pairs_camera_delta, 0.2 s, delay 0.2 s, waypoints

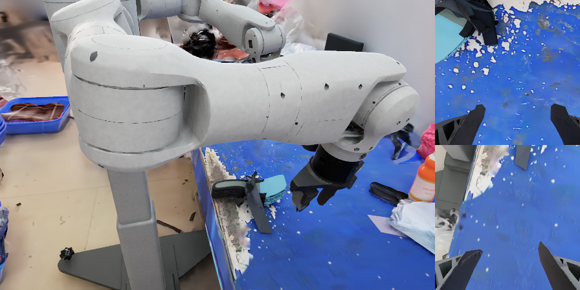R 182 115 596, -10 71 69, 90 -23 37, 55. L 161 -83 1010, 10 86 51, -41 -43 80, 61. Camera 683, 0 -84 -54

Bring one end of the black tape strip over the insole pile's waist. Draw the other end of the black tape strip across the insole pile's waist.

R: position x=+0 y=+0 z=+1 rotation rx=+0.1 ry=+0.0 rz=+0.0 grip=+1 | L: position x=+12 y=-73 z=+105 rotation rx=-6.7 ry=-29.4 rz=-6.5 grip=+1
